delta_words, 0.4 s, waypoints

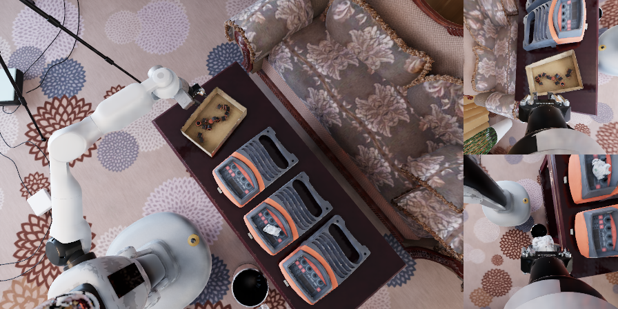R 119 1348 -357, 2 100 1, 89 -2 46, 67. L -119 1275 485, 34 93 15, -73 36 -59, 36. Camera 1447, 0 98 20, 100 0 0

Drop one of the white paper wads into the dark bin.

R left 16 down 26 near 9 tipleft 1 close 39 L right 0 close 1
